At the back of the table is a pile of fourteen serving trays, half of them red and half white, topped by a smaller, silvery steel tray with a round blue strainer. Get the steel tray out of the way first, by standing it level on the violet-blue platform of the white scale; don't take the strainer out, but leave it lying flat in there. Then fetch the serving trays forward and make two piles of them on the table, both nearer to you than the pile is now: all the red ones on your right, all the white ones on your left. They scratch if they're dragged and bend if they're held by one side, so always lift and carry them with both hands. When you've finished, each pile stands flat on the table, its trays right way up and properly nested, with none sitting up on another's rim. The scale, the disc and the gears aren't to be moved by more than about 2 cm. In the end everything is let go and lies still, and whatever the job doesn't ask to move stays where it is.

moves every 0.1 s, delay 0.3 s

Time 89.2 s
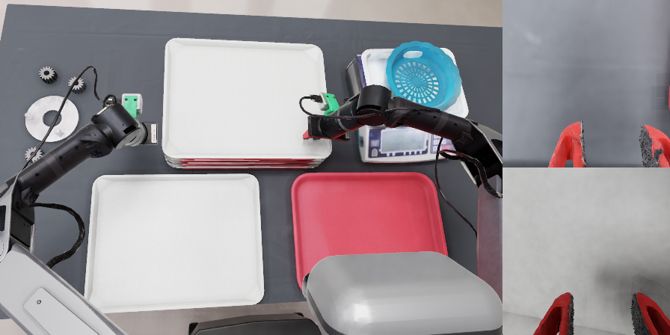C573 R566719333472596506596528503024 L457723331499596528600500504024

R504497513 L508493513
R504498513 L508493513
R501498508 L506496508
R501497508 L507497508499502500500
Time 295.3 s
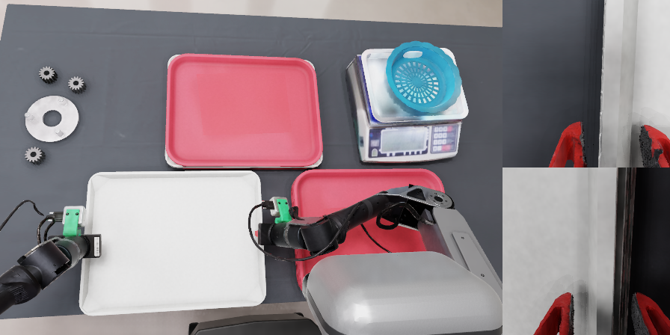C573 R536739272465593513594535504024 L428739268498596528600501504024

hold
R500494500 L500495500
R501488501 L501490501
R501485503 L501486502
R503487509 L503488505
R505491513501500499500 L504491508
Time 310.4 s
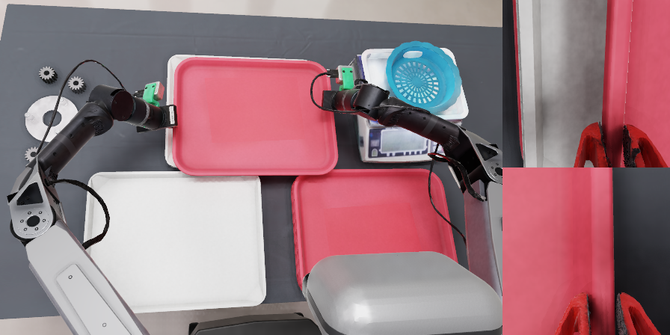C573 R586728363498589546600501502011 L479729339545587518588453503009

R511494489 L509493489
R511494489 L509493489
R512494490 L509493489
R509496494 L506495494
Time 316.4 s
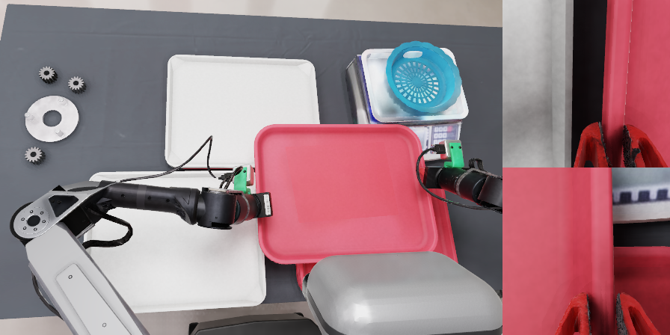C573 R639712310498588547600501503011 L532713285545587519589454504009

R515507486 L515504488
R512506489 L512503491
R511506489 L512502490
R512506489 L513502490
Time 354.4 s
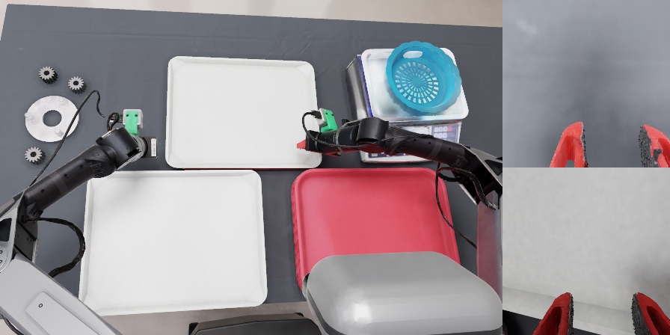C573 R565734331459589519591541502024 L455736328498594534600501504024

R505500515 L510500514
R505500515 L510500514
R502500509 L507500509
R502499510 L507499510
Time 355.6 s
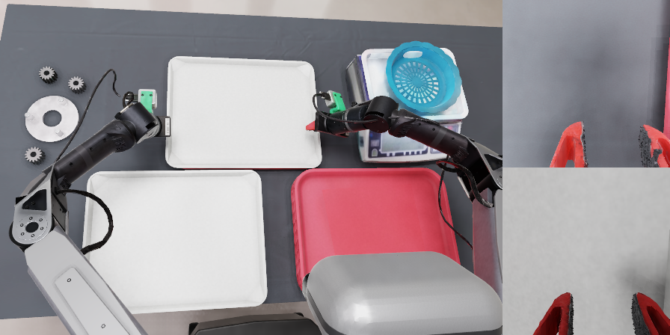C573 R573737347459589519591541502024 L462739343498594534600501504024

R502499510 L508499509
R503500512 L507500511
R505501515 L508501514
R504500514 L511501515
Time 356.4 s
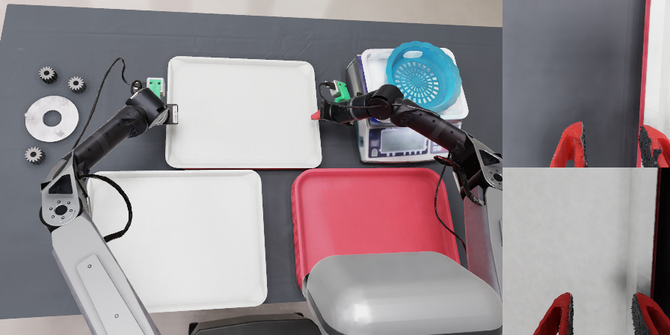C573 R577739356460589519591541502024 L467741353498594534600501503024

R501499510 L507500509
R500499509 L507499508
R499498507 L505499507
R499500505 L505500506
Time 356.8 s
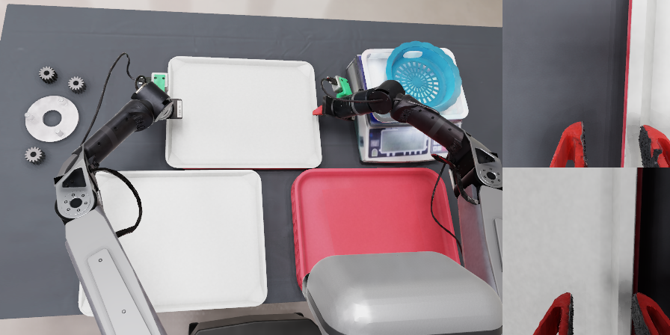C573 R579740359459589519591541502024 L469742356498594534600501503024

R499501504 L504501505
R499503504 L504501504
R499503503 L504502503
R498503502 L503502503
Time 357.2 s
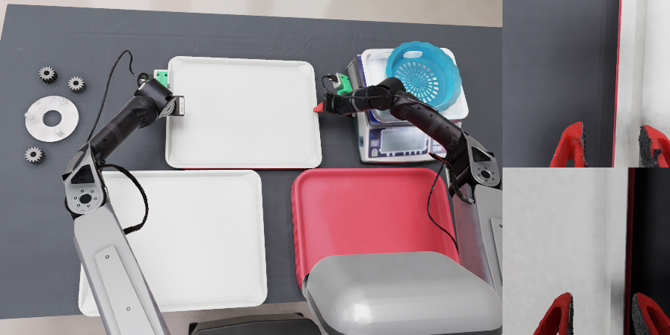C573 R580741362460589520591541502024 L470742359498594534600501503024

R498503501 L503501502
R498503501 L503502501
R498503500 L502503500
R498503500 L501504499
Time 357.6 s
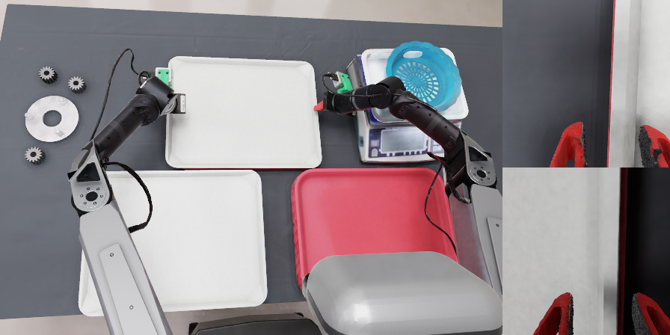C573 R580742363460589520591541502024 L470742360498594534600501503024

R498503500 L501504499
R498503500 L501503499
R497503499 L502503500
R497503499 L501503500
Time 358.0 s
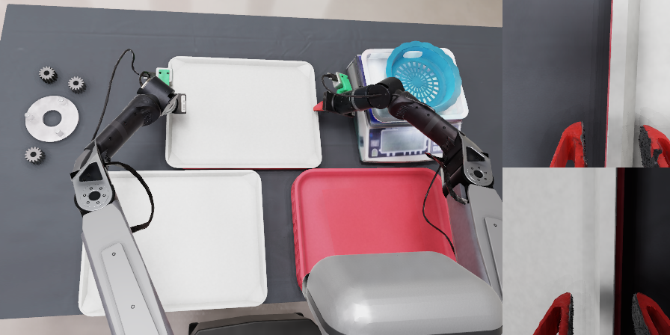C573 R580743363460589520591541502024 L471744360498594534600501503024

R498503499 L501503499
R498502500 L501503499
R499502500 L501502500
R498502500 L501502500
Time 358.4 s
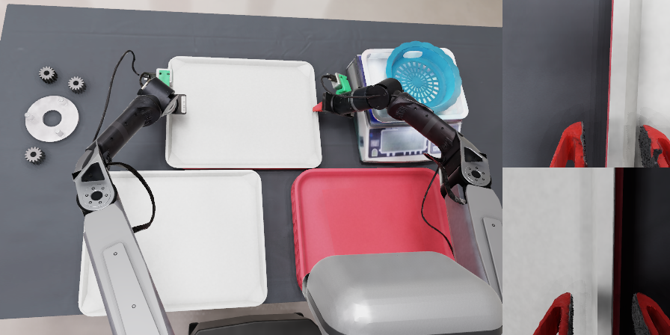C573 R580744363459589520591541502024 L471745360498594534600501503024

R498503500 L502503499
R498503499 L501503499
R498502499 L501503499
R498501499
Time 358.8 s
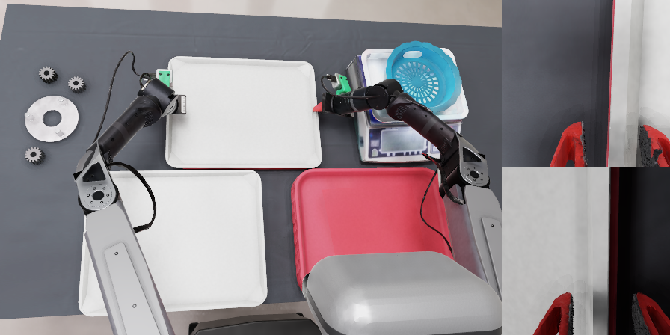C573 R580745363459589520591541502024 L471745361498594534600501503024

R498500500
R498500500
R498500500
hold
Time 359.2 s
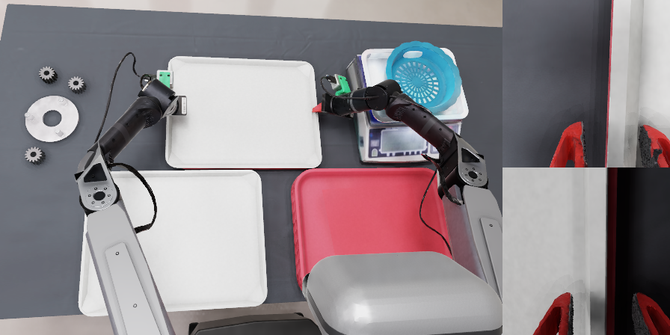C573 R580746363459589520591541502024 L471746360498594534600501503024

hold
hold
hold
R500500500500500500475 L500499500500500500476
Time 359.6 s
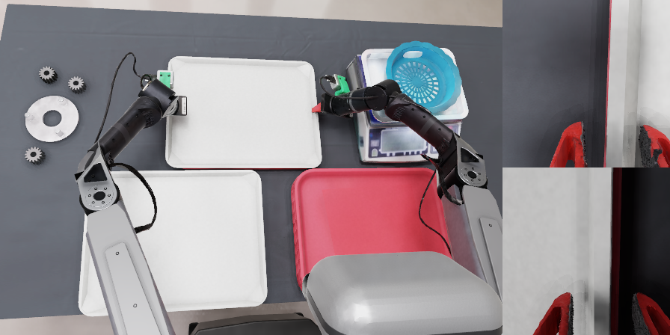C573 R580746363459589520591541502024 L471746360498594534600501503024

R500500500500500500475 L500500500500500500476
R500500500500500500488 L499500500500500500488
R500500500500500499494 L499500500500500500490
R500500500500500499494 L499500500500500501490
R500500500500500500494 L499500500500500501490
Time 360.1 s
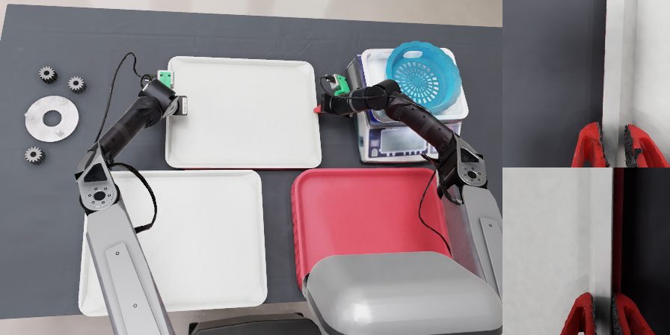C573 R580746363459589520591541502007 L471746360499594534600500503010

R500498500 L500497501
R500495500 L500494501
R500490500 L499490500
R500487500 L499487500
R501482502 L500482502
R501478504 L499479504
R501483504 L499484504
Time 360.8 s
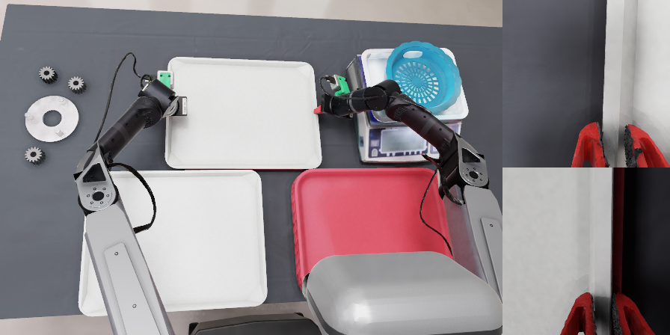C573 R580745362459589519591541501007 L471746360499594533600500503010

R501490503 L499490503
R501495502 L500495502
R501496501 L500496502
R501496501 L500496502
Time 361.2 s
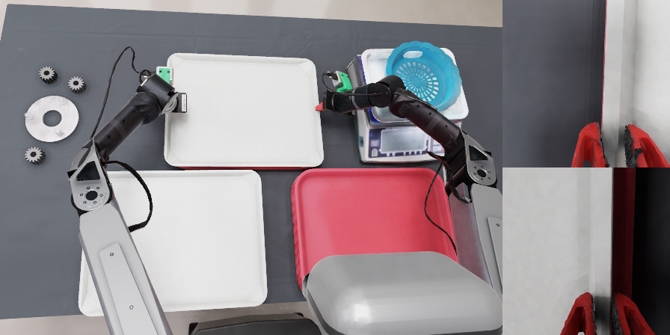C573 R580740363459589520591541501007 L471741360499594534600501503010

R501496502 L500496502
R499496502 L500497502
R500497501 L500497502
R501498501
hold
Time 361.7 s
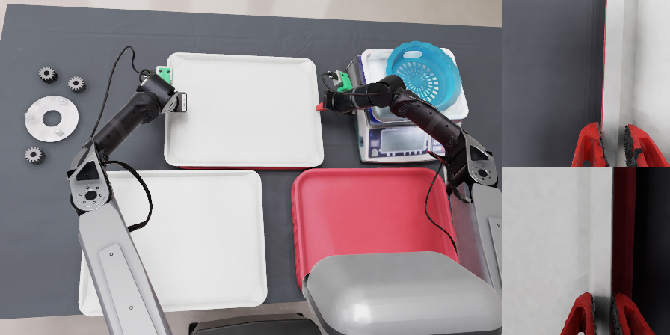C573 R580740363459589520591541501007 L471740360499594534600501503010

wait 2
R499495497 L498495497
R497489495 L497490494
R496485494 L496486494
R497484495 L495484495
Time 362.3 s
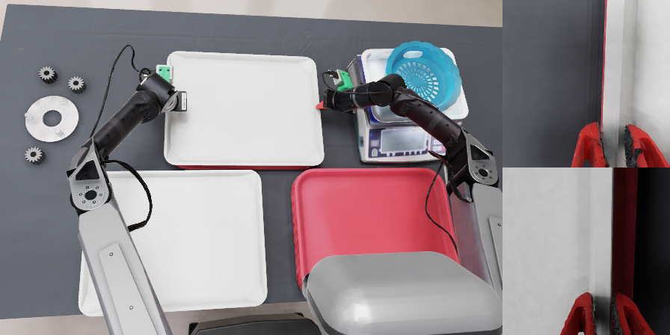C573 R580739363459589519591541501007 L471740360498594534600501503010

R498486496 L496486496
R497488494 L496488494
R496489492 L495489492
R495490490 L494490490
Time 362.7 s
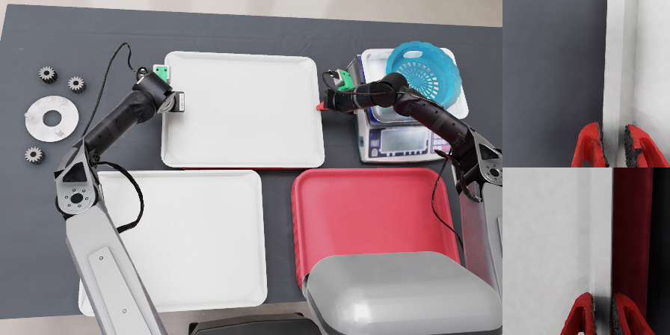C573 R578734360459589519591541501007 L470735358498594534600501503010

R495490491 L494490491
R495493490 L493493490
R494496488 L492496488
R493499487 L492499486
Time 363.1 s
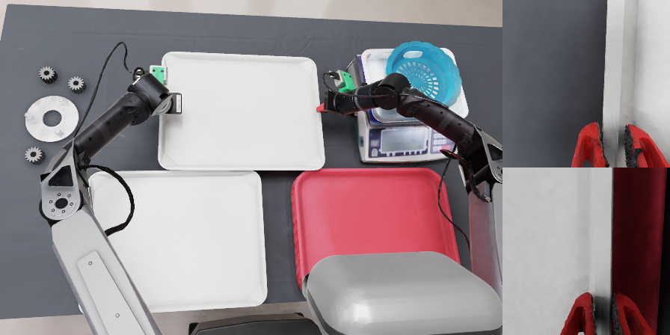C573 R577730356459589519591541501007 L468731354498594534600501503010

R493500486 L492500486
R493501486 L492501486
R494501488 L494501488
R494502488 L494502487
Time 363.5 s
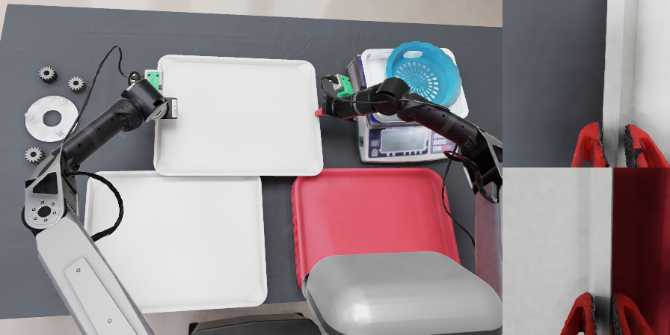C573 R574728352459589520591541502007 L466729349498594534600501503010

R493502487 L493502486
R492503485 L493503485
R493503485 L492503484
R493503485 L492502484
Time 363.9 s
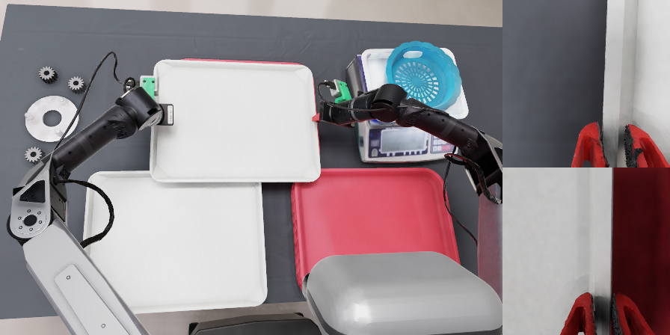C573 R572728348459589520591541502007 L464728345498594534600501503010

R492502485 L493502484
R492502485 L493502485
R493503485 L493503485
R495503489 L495503489
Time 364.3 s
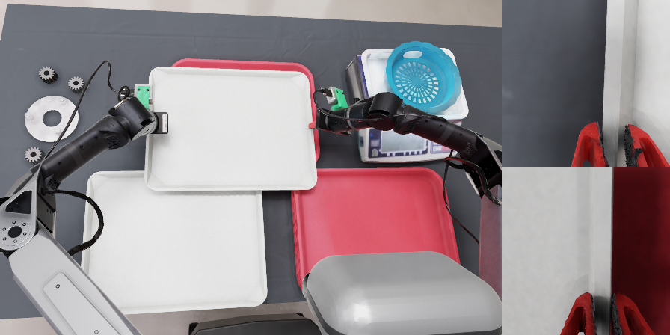C573 R569728342459589520591541502007 L461728339498594534600501503010

R495503489 L495503488
R493502487 L494502487
R492502485 L493502484
R492502485 L492502484
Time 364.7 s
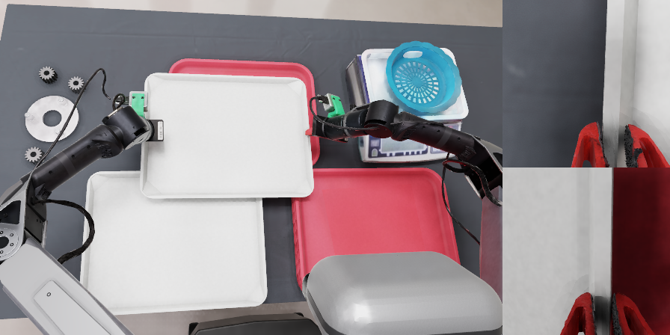C573 R567728338459589520591541502007 L459729335498594535600501503010

R492503485 L493502484
R492503485 L493502484
R492503485 L493503484
R492502485 L493503484
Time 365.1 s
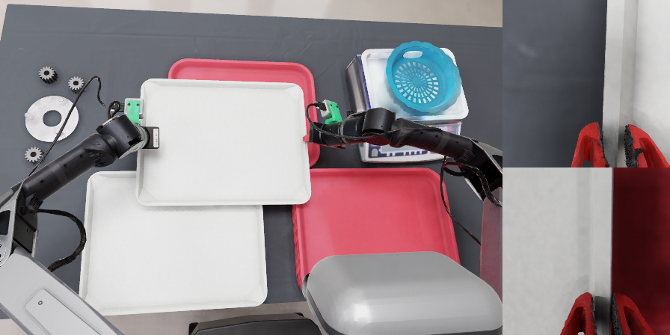C573 R565728333459589520591541502007 L457728330498594535600501503010

R495502489 L496502489
R495502489 L496502489
R494502488 L494502487
R492502485 L493503484
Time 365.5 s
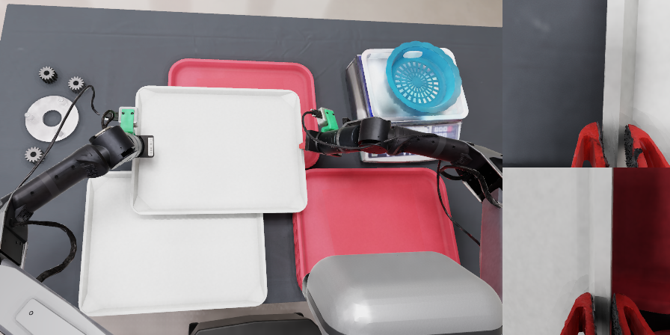C573 R562728327459589520591541502007 L454728324498594534600501503010

R492503485 L492503484
R492502486 L492502484
R492502486500499500494 L492502484
R492502486 L492502483
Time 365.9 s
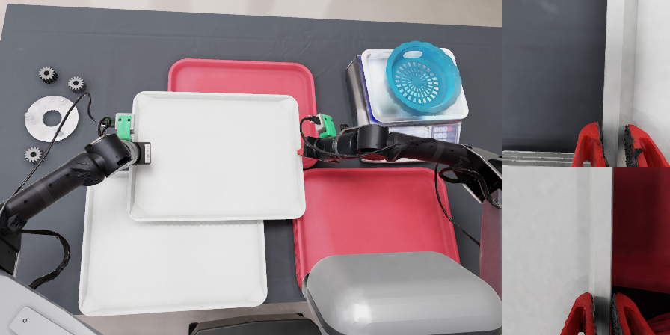C573 R561728324459589520591541502007 L453728321498594534600501503010

R492503485 L492503483
R494503489 L494503488
R494503490 L494502488499500499490
R494502488 L493502487
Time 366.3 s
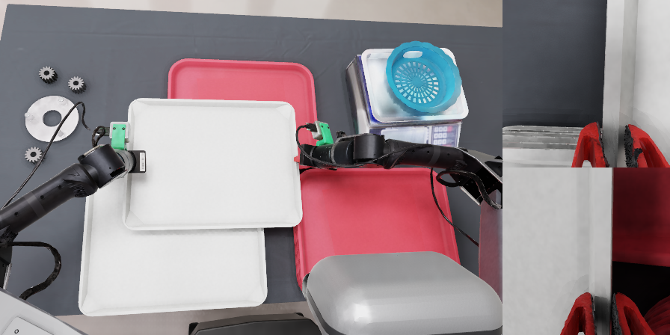C573 R558728318459589520591541502007 L450728315498594534600501504010

R492502485 L491502484
R492503485 L491502483
R492503485 L491502483
R492503485 L491502483
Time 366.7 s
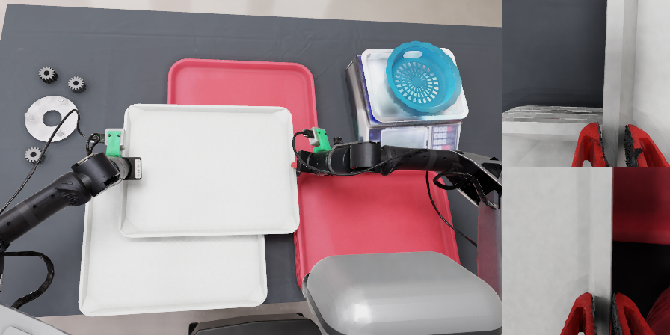C573 R556728314459589520591541502007 L448728311498594534600500503010

R492502485 L491502483
R492502485 L491502484
R495503489 L494502488
R494503489 L494502488
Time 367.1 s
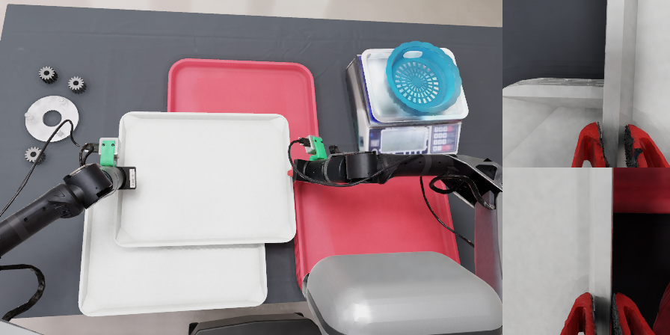C573 R554728309459589520591541502007 L445728306498594534600500504010

R493502487 L493502487
R492502485 L491502484
R492503484 L491502483
R492503484 L491502483
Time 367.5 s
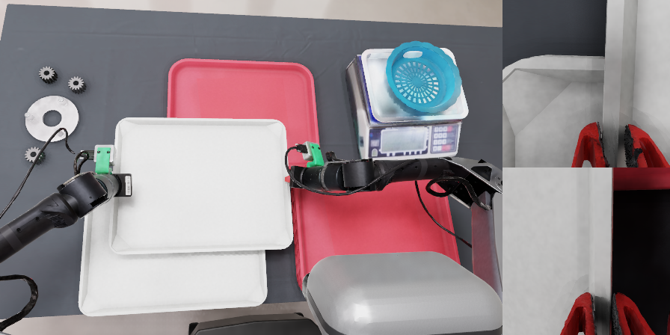C573 R551728304459589520591541502007 L443728301499594534600500504010

R492503484 L491502483
R492502485 L491501483
R492502484 L491501483
R494503489 L493502488
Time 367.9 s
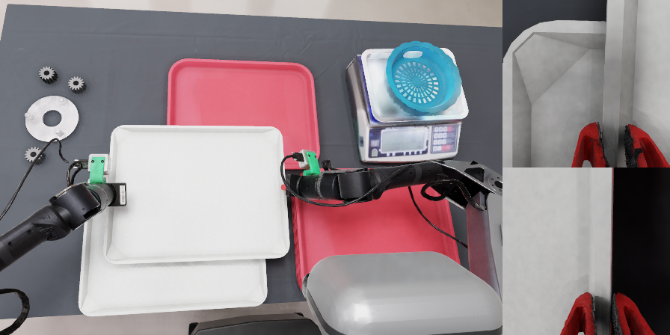C573 R549728299459589520591541502007 L441728295499594534600500504010

R494503489 L493502488
R493502487 L493501487
R492502484 L491501484
R492502484 L491502483
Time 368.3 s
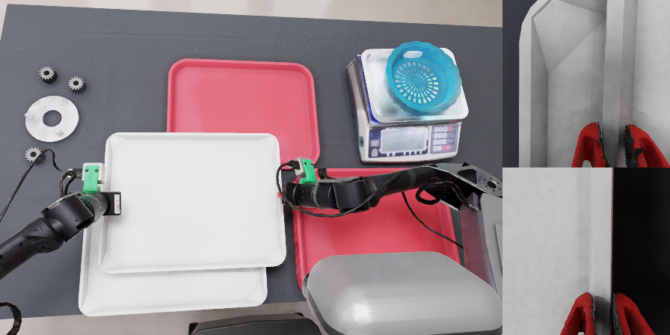C573 R547728295459589520591541502007 L439728291499594534600500504010

R492503484 L491502483
R492503484 L491501483
R492502484 L491501483
R492502484 L491501483
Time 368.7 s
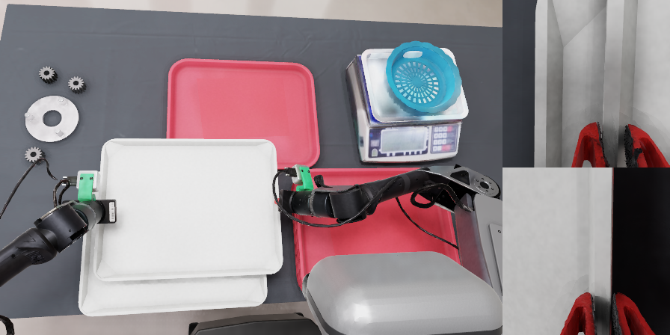C573 R545727290459589520591541502007 L436728286499594534600500504010

R494502489 L493501488
R494503488 L493502488
R494502486 L493502486
R492502484 L492502483
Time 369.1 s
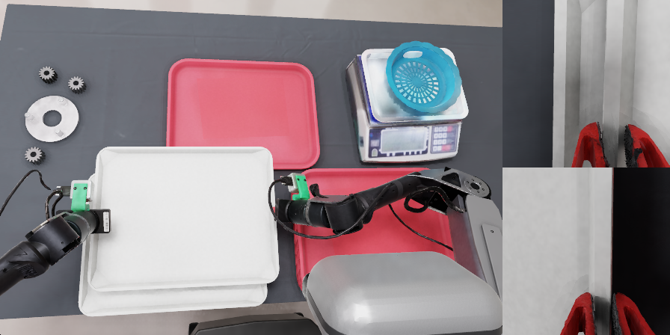C573 R542727285459589520591541502007 L434728281499594534600500504010

R492503483 L491501483
R492503484 L491501484
R493502485 L492501485
R493502486 L492501486
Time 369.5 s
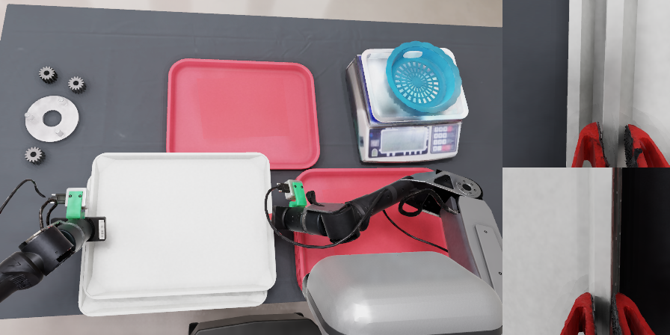C573 R540728280459589520591541502007 L432728276499594534600500504010

R494502488 L493501487
R495502489 L494501488
R496502490 L495501489
R496504491 L495503491
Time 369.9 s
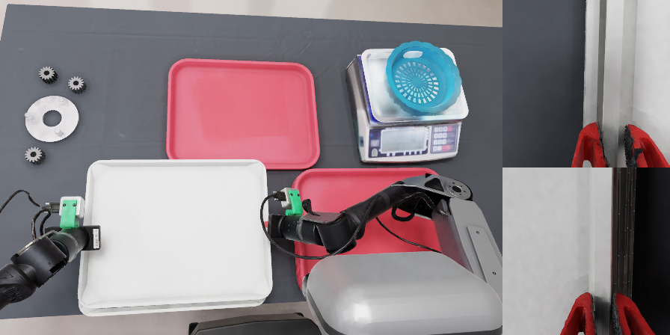C573 R538728276459589520591541503007 L429728272499594534600500504010

R497506492 L496505492
R498506494 L497505494
R499507495 L498506495
R499507497 L499506497
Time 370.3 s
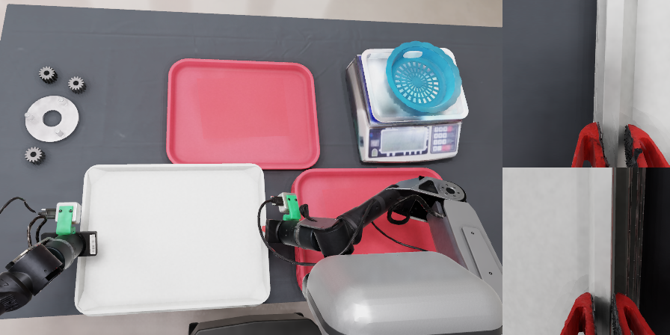C573 R536728273459589520591541503007 L428729269499594534600500504010

R499507498 L500506498
R499507498 L500506499
R499507499 L500506499
R500507499 L500505499
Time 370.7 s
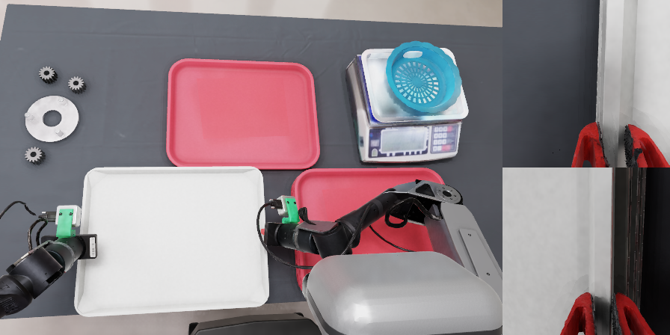C573 R536730272459589520591541503007 L428730268499594534600500504010

R500506499 L500505498
R500506499 L500505498
R499505498 L500505499
R499505498 L500504499
